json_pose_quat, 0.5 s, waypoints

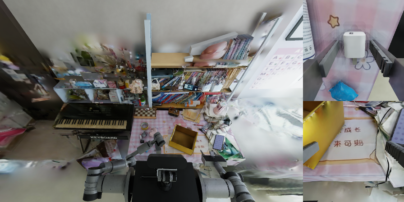R 314 -412 129, 78 -3 -62, -1 -100 3, 92. L 358 28 23, 0 -1 -100, -98 -18 0, 42. Camera -112 44 1203, 70 4 -72, 4 -100 -2
{"right": {"position": [0.314, -0.412, 0.129], "rotation": [0.017, 0.901, 0.004, 0.434], "gripper": 0.092}, "left": {"position": [0.358, 0.028, 0.023], "rotation": [0.003, 0.767, -0.642, 0.004], "gripper": 0.042}}

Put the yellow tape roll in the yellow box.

{"right": {"position": [0.315, -0.412, 0.129]}, "left": {"position": [0.385, 0.043, 0.089], "rotation": [0.018, 0.821, -0.568, 0.050]}}
